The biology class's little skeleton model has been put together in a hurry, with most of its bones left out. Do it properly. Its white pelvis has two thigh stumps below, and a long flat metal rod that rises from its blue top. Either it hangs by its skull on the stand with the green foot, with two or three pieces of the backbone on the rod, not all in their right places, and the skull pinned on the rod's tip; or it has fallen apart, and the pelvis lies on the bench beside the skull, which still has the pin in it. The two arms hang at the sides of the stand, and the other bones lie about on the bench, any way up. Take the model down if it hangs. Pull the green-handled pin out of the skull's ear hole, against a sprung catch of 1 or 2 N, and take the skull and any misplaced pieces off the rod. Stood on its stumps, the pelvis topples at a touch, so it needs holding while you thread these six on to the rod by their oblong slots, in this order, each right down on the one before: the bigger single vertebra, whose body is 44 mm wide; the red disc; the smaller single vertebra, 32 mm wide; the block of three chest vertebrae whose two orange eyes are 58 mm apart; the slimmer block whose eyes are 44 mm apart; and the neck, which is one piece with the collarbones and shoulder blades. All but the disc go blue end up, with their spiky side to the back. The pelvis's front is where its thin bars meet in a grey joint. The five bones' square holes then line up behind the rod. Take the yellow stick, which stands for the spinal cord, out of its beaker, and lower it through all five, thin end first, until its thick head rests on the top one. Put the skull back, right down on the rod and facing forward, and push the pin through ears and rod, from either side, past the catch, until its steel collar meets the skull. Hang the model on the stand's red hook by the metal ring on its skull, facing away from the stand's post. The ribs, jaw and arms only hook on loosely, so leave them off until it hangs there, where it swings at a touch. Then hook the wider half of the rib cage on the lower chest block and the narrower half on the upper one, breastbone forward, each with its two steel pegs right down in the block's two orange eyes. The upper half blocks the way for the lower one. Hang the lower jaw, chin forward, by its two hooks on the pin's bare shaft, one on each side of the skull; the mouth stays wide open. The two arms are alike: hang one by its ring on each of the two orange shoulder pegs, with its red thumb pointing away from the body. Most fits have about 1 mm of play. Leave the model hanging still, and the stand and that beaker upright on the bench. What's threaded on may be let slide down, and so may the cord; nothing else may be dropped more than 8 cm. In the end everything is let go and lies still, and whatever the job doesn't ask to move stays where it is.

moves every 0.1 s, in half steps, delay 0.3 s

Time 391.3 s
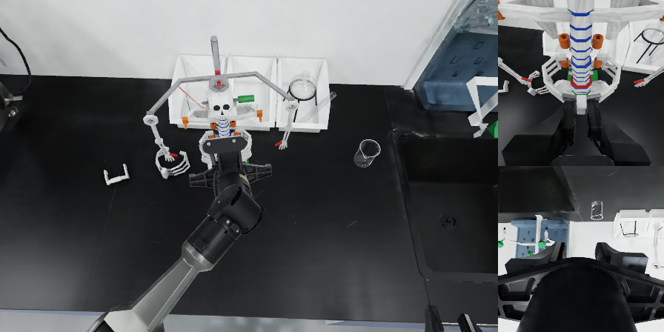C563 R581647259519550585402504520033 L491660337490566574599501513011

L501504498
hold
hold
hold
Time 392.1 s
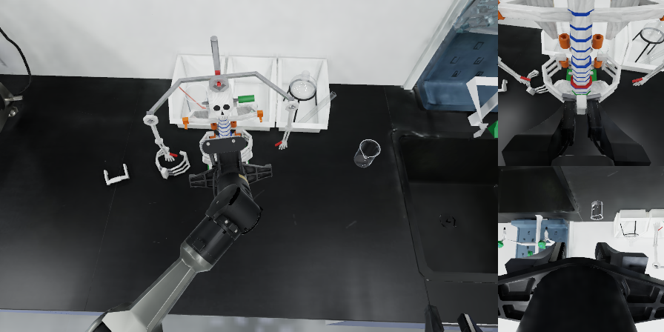C563 R581647259519550585402504520033 L491659337491567574599500512011

hold
L502496501
L502496501
L502496501
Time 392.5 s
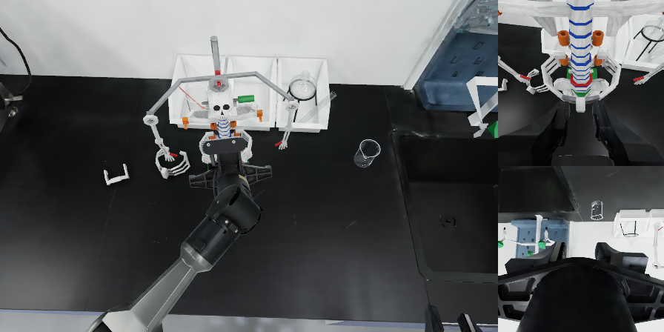C563 R581647259519550585402504520033 L491660337490567573599501512025

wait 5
L513476489505504498500
L528454476510508494500
L532434465513514493500
L529418459515518492500
L488438480516520499500
L451466503514520507500
L436486518511518513500
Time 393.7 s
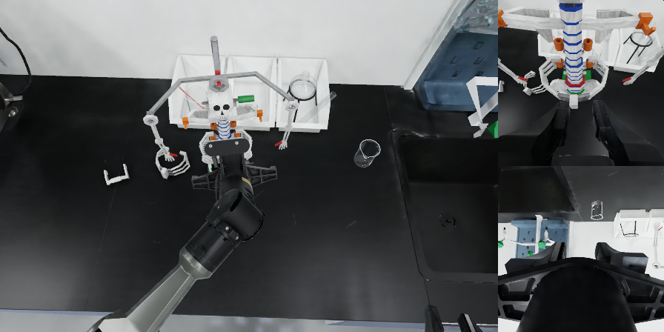C563 R581647259519550585402504520033 L494654334496564576600496509025

L425506526510516515500
L423518525509516514500
L430524522507516513500
L432532521507516513506
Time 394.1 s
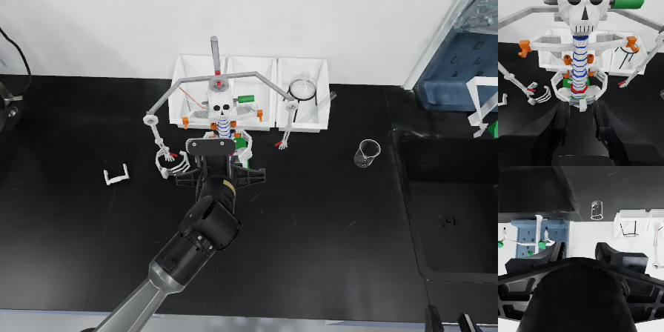C563 R581647259519550585402504520033 L488648333502559580600497499025

L434540517506516510506
L441546514505516507500
L445552514505516507500
L447558515504516505500
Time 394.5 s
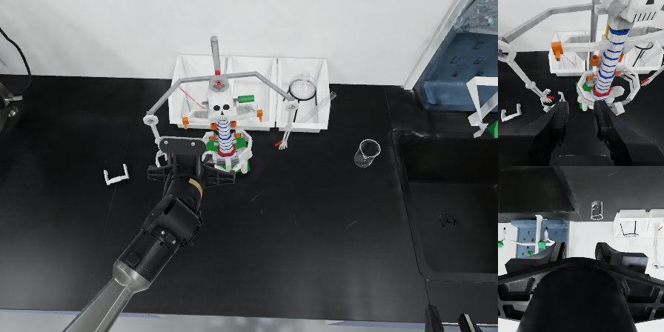C563 R581647259519550585402504520033 L474652336504557582600504492029

L451560515505516503500
L454564514504514502500
L459566513503514499500
L462566512504514497500
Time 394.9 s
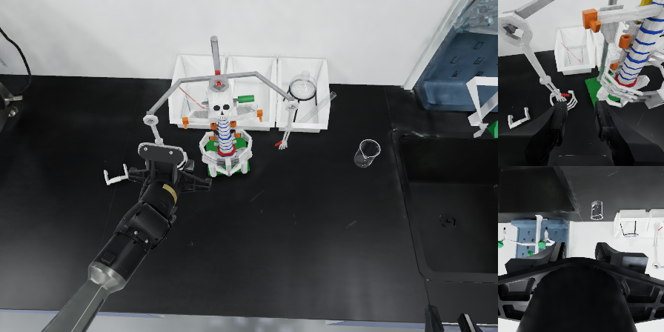C563 R581647259519550585402504520033 L462661338508556582599508485031

L464570513503514495500
L464578513502512492500
L464582513500510491500
L465588511499508488500
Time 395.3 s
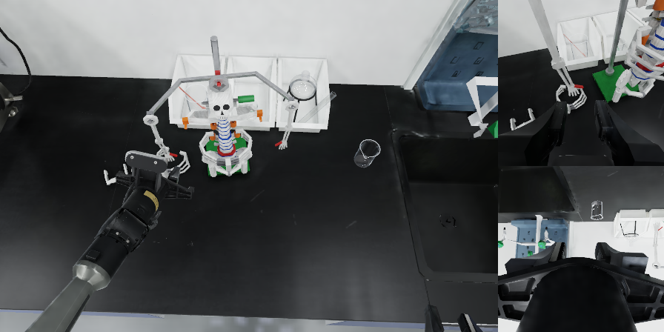C563 R581647259519550585402504520033 L453671340512555583597511478031

L465588511499508486500
L469582511499508486500
L482558509499504486500
L486550509501502485500
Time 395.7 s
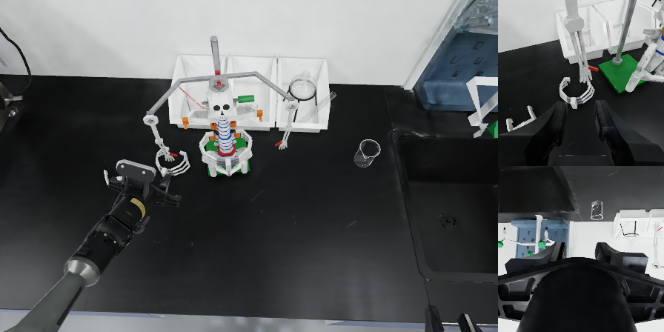C563 R581647259519550585402504520033 L446682341518554582596511472031

L490544511501502485500
L490544511500500487500
L488540510500498487500
L491536509500498487500
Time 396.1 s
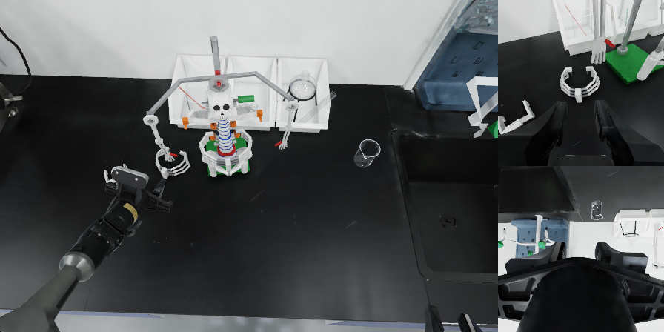C563 R581647259519550585402504520033 L442691342523553581594508468031

L495526506500498487500
L498520508500496487500
L501518512501496489500
L501518514501496489500
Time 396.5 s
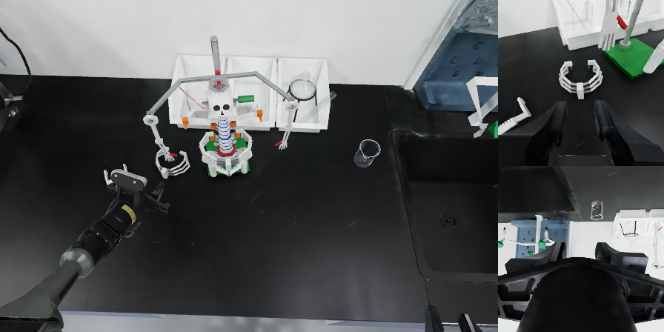C563 R581647259519550585402504520033 L440697343526553581594506466031

L501516519501494489500
L500510521502494488500
L500504518504494488500
L500498513504494488500
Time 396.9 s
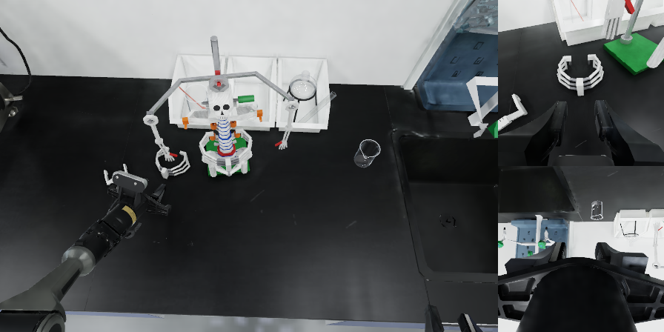C563 R581647259519550585402504520033 L439701344527554580594505465031

L499496511504494488500
L499496511504494488500
L499496511504494488500
L500496509504494488500
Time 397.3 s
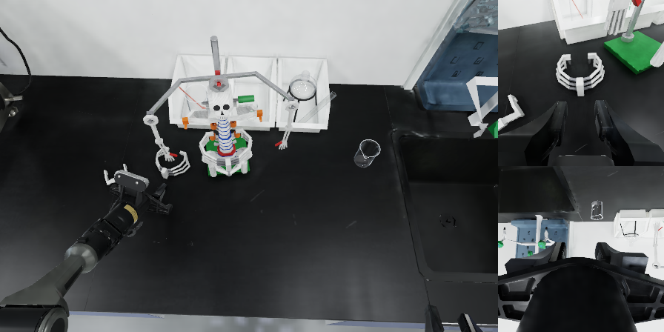C563 R581647259519550585402504520033 L440702345527554580593505465031

L498496508503494490500
L497496505501494494500
L498498504
hold
hold
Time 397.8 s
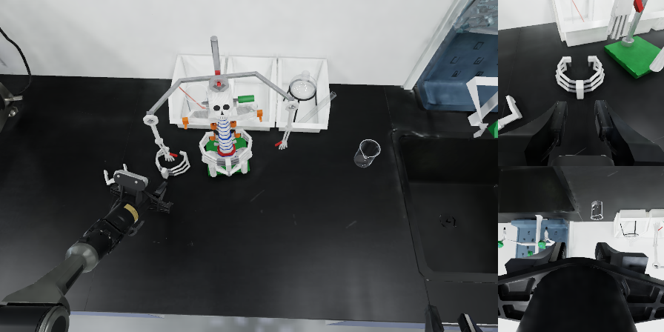C563 R581647259519550585402504520033 L440702346528552581594502466031

hold
hold
L508510515
L513518527
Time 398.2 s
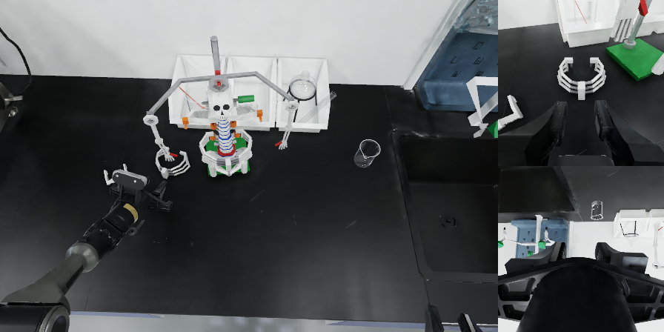C563 R581647259519550585402504520033 L440701346527551581595501468031

L515522533500502500500
L516518522
L515514519
L515510515
L515508515
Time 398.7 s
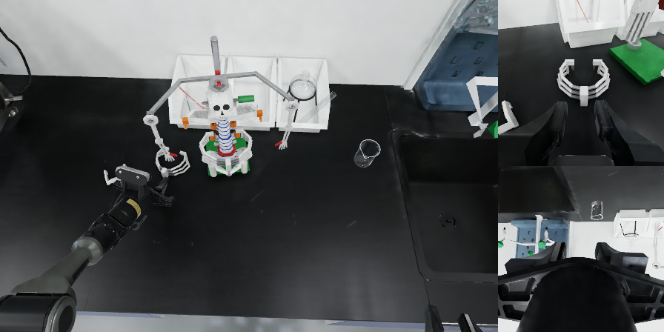C563 R581647259519550585402504520033 L440704351527551582595501468031

L514508512
L514506512
L512506511
L512506511
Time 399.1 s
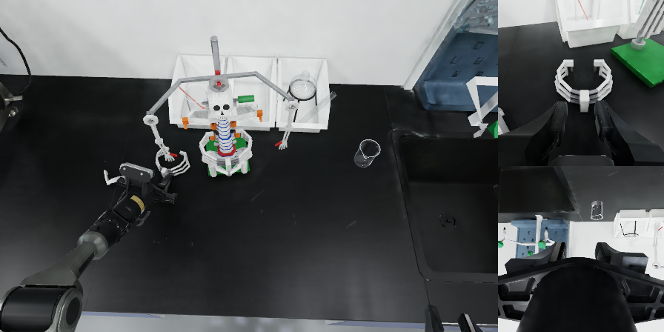C563 R581647259519550585402504520033 L441706354527551582595501468031

L511502506
L511500501
L510496498499502502470
L510496498499502502470
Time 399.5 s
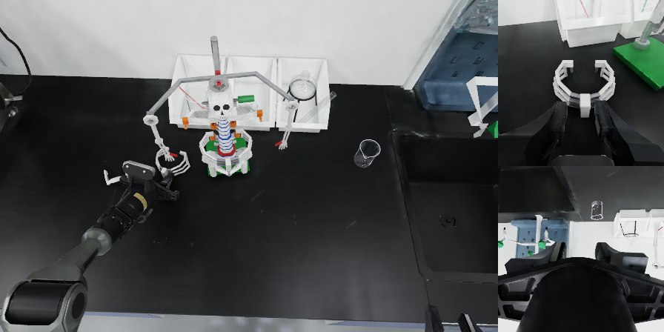C563 R581647259519550585402504520033 L442708356527551582595500468031

L508496497499502502484
L508496497499502502490
L508496497499502502490
L506496497499502502490
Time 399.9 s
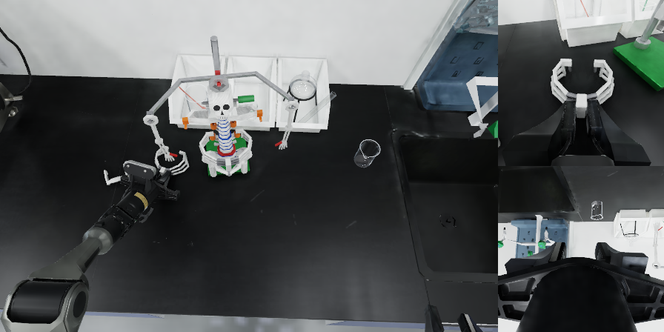C563 R581647259519550585402504520033 L442708356527551582595500468011

L504496497
hold
hold
hold
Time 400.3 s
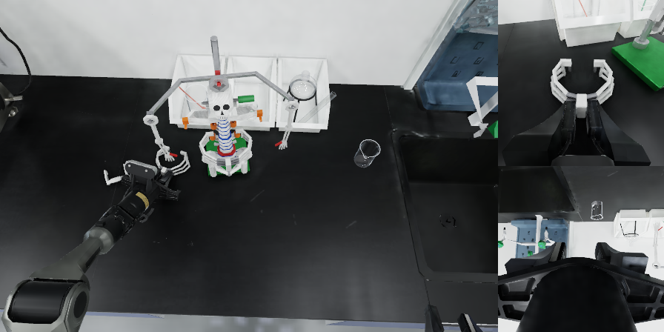C563 R581647259519550585402504520033 L443708356528551581595500468011

hold
hold
L500480500
L499460502
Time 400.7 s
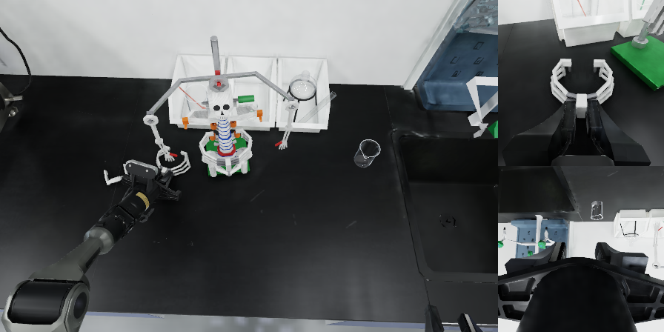C563 R581647259519550585402504520033 L443708356528552581594501467011

L498446483503504499490
L498438470506508501490
L500452444508516502490
L502472427506520501490
L502488431504520500490
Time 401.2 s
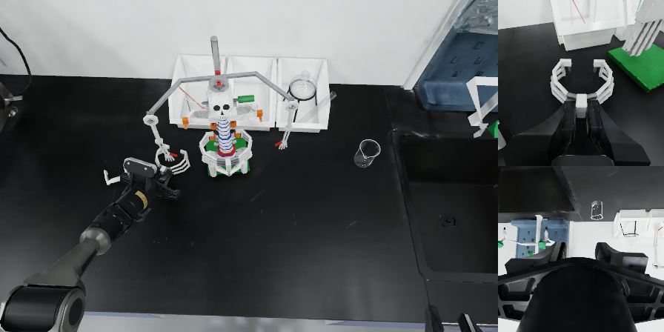C563 R581647259519550585402504520033 L444703354528552580594502465011

L505498430503520499490
L510502426503522499490
L510506430501520498490
L512510430501520498490
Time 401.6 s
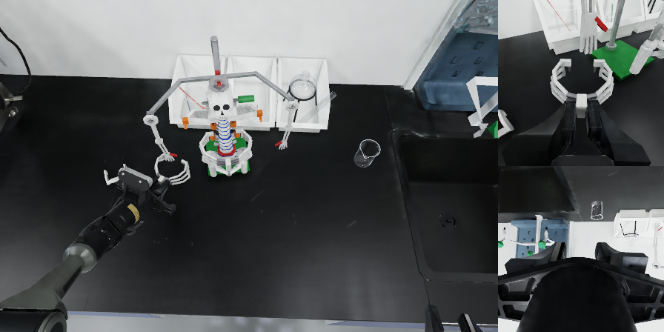C563 R581647259519550585402504520033 L445697343537551578589504456011

L512514425500520496490
L510516433500518496490
L511522436498516495490
L511526440497516494490
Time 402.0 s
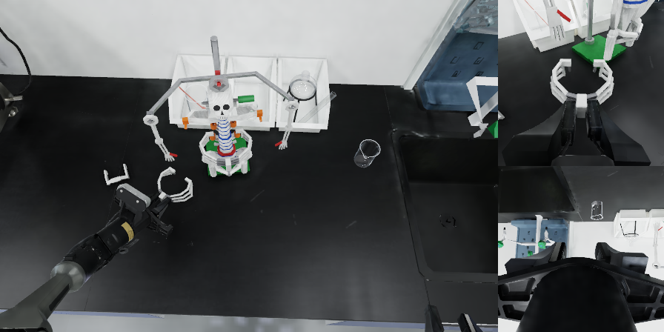C563 R581647259519550585402504520033 L447697332545550574584505446011

L511526445497514494490
L505520464497508494490
L502528479497504494490
L500534487497502494490
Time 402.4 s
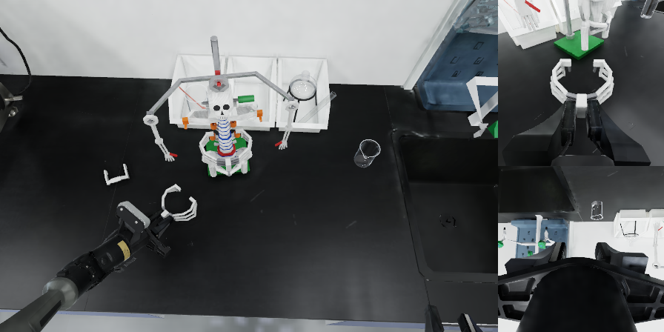C563 R581647259519550585402504520033 L450698321553550569578504437011

L499540488497500494490
L497546494494498495490
L494544499492496494490
L493542501493494492490
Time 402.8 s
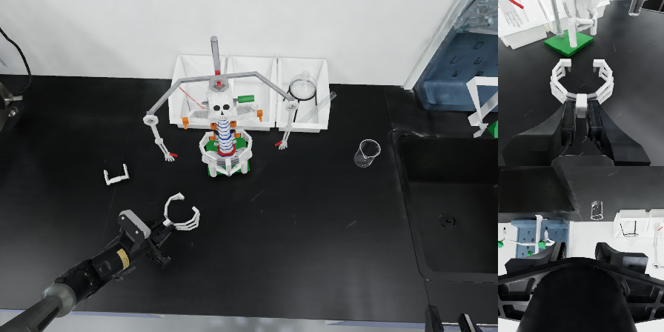C563 R581647259519550585402504520033 L451699316557549565573505432011

L495540502495494493490
L495534502495494493490
L496532500495494493490
L494532499495494493490
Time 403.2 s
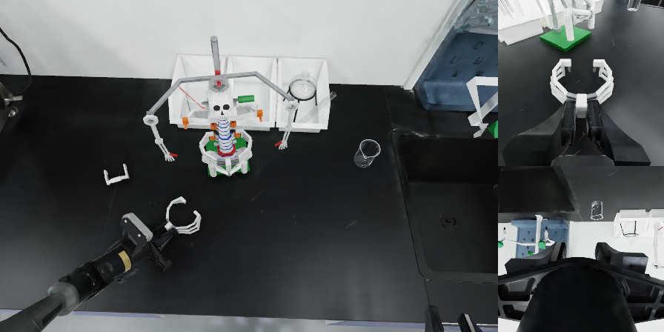C563 R581647259519550585402504520033 L452704315558550564572505431011

L494530499495496493490
L494526499495496493490
L496522500495496493490
L496522498495496493490
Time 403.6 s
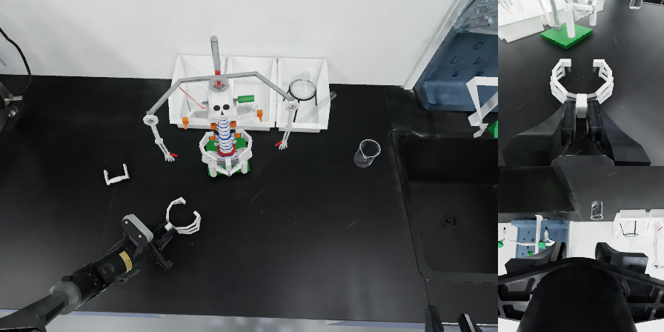C563 R581647259519550585402504520033 L451706315557550565573505432011

L496520498495496493490
L496520500495496493490
L496516500495496493490
L498510499497496496490
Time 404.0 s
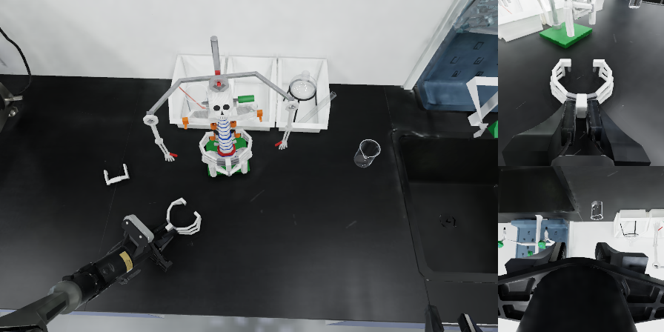C563 R581647259519550585402504520033 L452706315558550565573504432011

L498504499
hold
hold
hold
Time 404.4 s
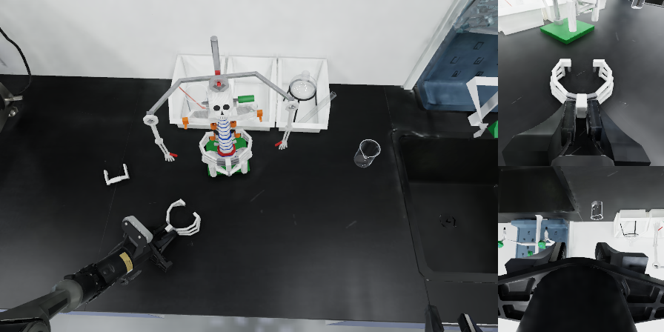C563 R581647259519550585402504520033 L451708315558549565574501433011

L503502499500500500524
L501500498500500500524
L500500500500500500518
hold
hold
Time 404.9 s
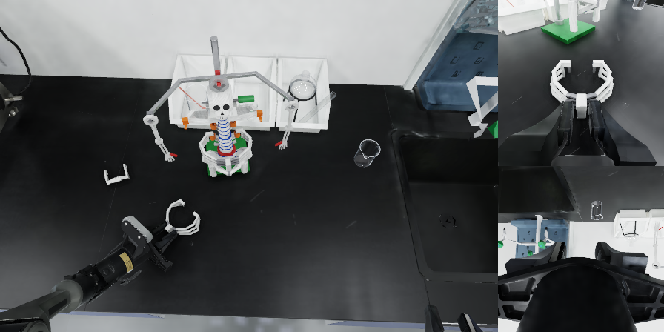C563 R581647259519550585402504520033 L451708315558549565575501434024

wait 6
L487492486
L479484475
L481482476
L484476478
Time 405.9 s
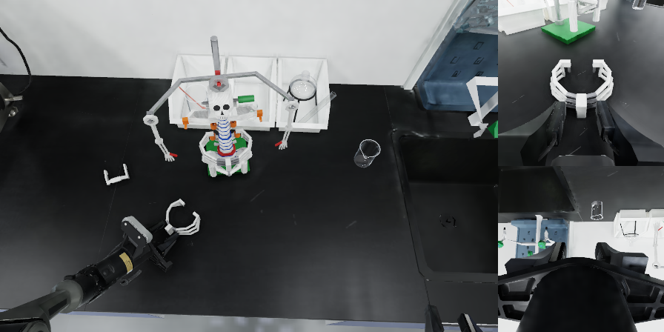C563 R581647259519550585402504520033 L451709315558549565575501434034

L486478479
L487480477
L490482481500502500500
L492486485
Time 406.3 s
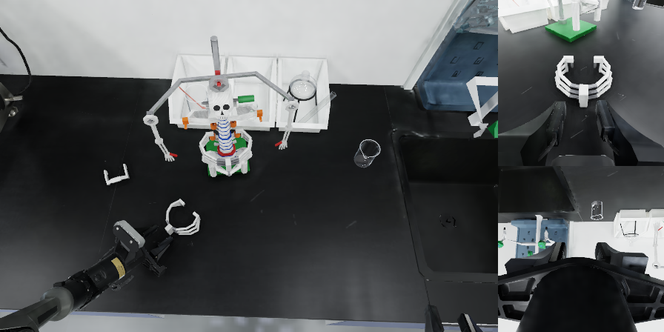C563 R581647259519550585402504520033 L447707311557550566575501434034

L492484485496502503500
L489480483494504503500
L491486486494502503500
L493496492
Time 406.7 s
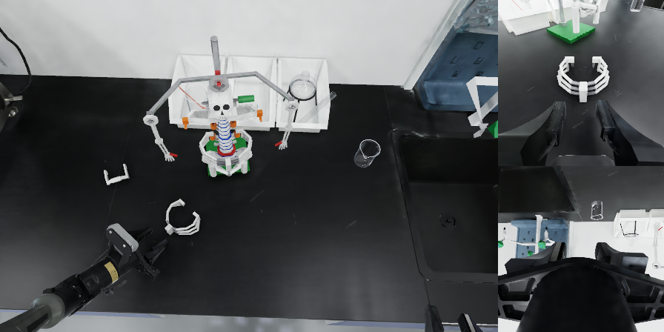C563 R581647259519550585402504520033 L445704309557549566575501434034

L494500499
L493502501
L493502501
L495500502
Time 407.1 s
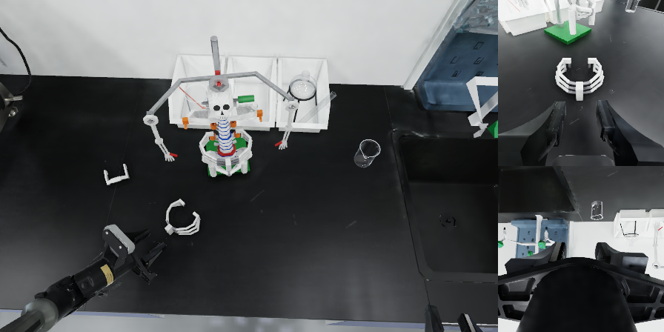C563 R581647259519550585402504520033 L444702307559551563574499432034

L495500502
L496500503
hold
hold
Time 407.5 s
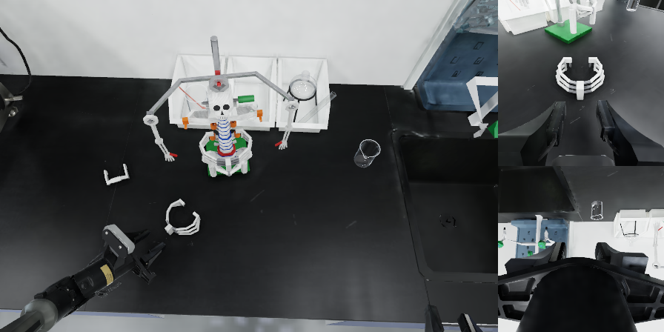C563 R581647259519550585402504520033 L444702307558551563574500433034

hold
L510508515
L522516523
L526520527503502499500
L523520521
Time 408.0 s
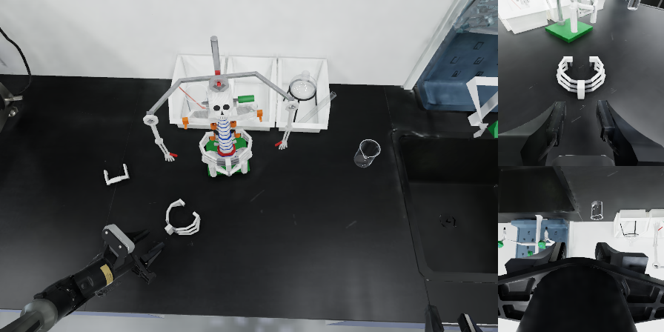C563 R581647259519550585402504520033 L444702307557552563574500433034

L519518519
L518516516
L518514514
L516514513
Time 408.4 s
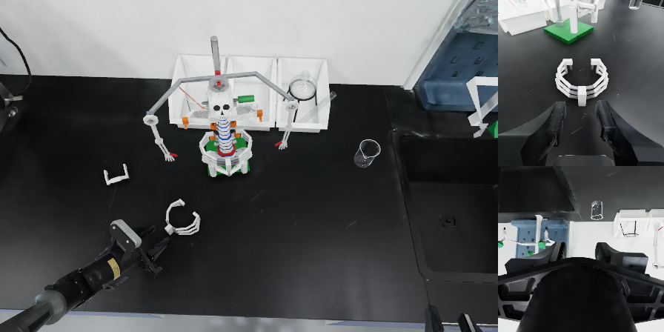C563 R581647259519550585402504520033 L447704311558551564574501433034

L516512513
L516512513
L514512512
L511510508
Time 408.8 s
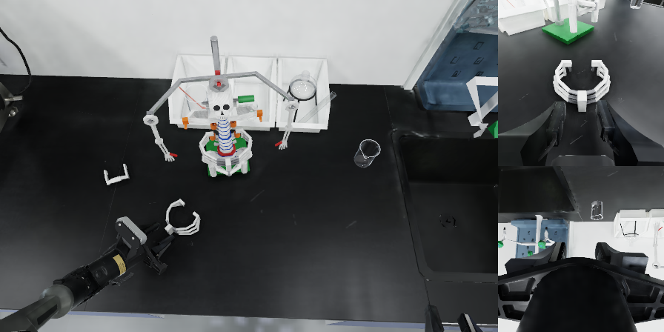C563 R581647259519550585402504520033 L449706313558551564574501433034

L509508505
L508504502500500500466
L506502501500500500466
L506502501500500500481
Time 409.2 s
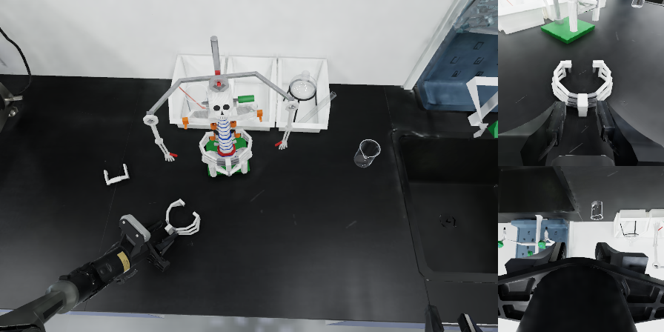C563 R581647259519550585402504520033 L450707314558551564574500433034

L506502501500500500490
L504502500500502500490
L503502499500502500490
hold
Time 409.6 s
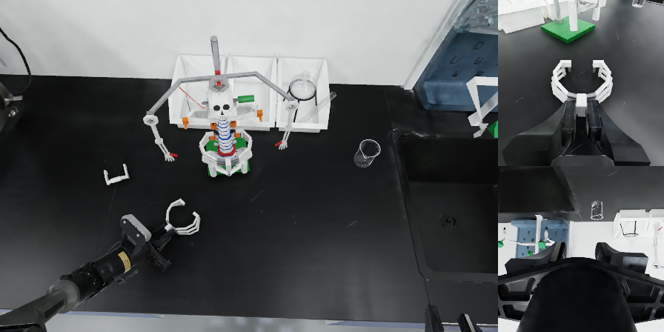C563 R581647259519550585402504520033 L450707315557552564574500433011

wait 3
L503480499
L503458499
L505424503504496505491
L508396506509492509491
L513372509516482517491
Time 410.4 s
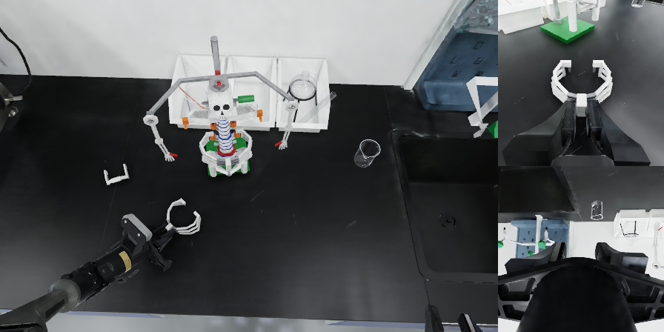C563 R581647259519550585402504520033 L451707315558552563574500433011

L514362512518474521491
L511356510520466517491
L504354509520460513491
L500354504519456508491
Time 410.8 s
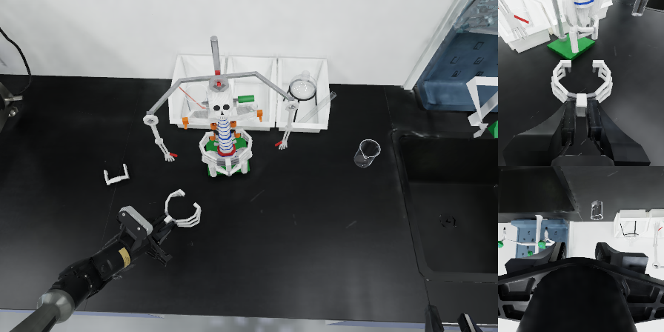C563 R581647259519550585402504520033 L453691316552552568576509436011

L496354503517454502491
L500354500514452496491
L505358496509452491491
L530378495498452487491
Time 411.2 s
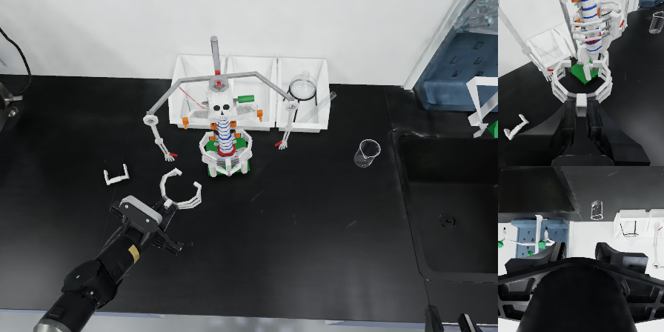C563 R581647259519550585402504520033 L457671317537547580583523448011

L551396497491452484491
L563436501486456484491
L562476503484462487491
L559496504484464492491
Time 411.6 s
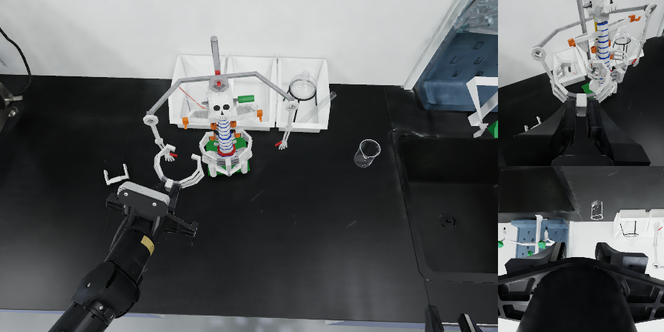C563 R581647259519550585402504520033 L464645318518540590594519473011

L529496504492474498490
L527498505496474498490
L535500507499470497490
L544500507500468496490
